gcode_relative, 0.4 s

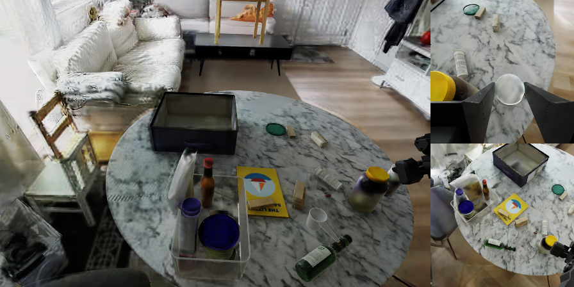R 335 -306 124, 64 -25 -73, -37 -93 0, 38. Camera 289 462 608, 59 -51 -62, -63 -77 4

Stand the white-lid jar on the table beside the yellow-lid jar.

G91 G1 X1.2 Y-0.2 Z-15.4 A0.0 B0.0 C0.0 S25.7
